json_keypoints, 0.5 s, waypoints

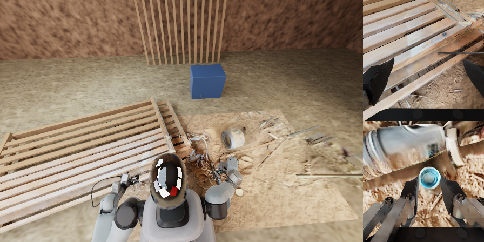R 394 -496 12, 3 18 -98, 99 -11 1, 28. L 302 327 436, 78 -23 -58, -28 -96 0, 92. Camera -100 -35 1562, 63 -4 -77, -7 -100 -1
{"right": {"points": [390.9, -517.3, 130.5, 370.1, -493.3, 12.3, 417.9, -498.5, 12.6]}, "left": {"points": [207.9, 354.4, 505.6, 286.2, 272.9, 436.5, 317.7, 380.6, 436.2]}}

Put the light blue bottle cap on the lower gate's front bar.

{"right": {"points": [390.7, -515.0, 157.6, 384.2, -492.6, 39.4, 404.1, -495.3, 39.5]}}
